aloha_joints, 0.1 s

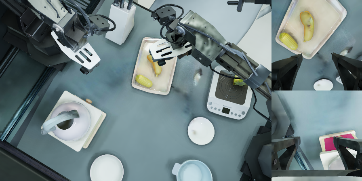R joints -5 -27 40 -8 79 -77, 51 -274 162, 14 -6 -99, 25 97 -2, 62. L joints -13 34 -31 0 86 25, -113 -30 133, 0 0 -100, -77 64 0, 57. Camera 135 -18 766, -16 -9 -98, -48 87 -1
[-0.230, 0.599, -0.535, -0.006, 1.502, 0.443, 0.91, -0.083, -0.474, 0.704, -0.145, 1.375, -1.343, 1.00]

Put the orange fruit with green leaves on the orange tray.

[-0.254, 0.435, -0.360, -0.008, 1.495, 0.419, 0.94, -0.083, -0.474, 0.704, -0.145, 1.375, -1.343, 0.99]
